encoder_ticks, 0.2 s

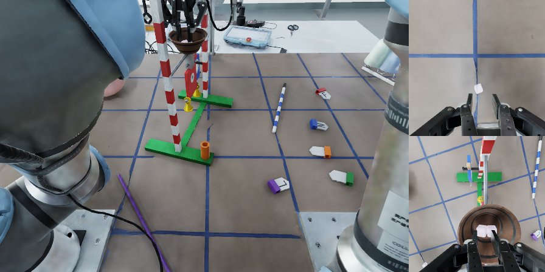R joints 121 -72 69 -88 -91 48, 468 62 330, 0 0 -100, -28 -96 0, 28. L joints -36 -58 -151 -62 89 55, 233 467 79, -1 -2 -100, 0 -100 2, 38. Camera -133 -7 579, 68 2 -73, 2 -100 -2
3429,1227,2837,1050,1014,2593,28,1644,1390,333,1344,3064,2675,38

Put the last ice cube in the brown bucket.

3430,1227,2838,1050,1014,2593,28,1670,1398,314,1365,3066,2700,38
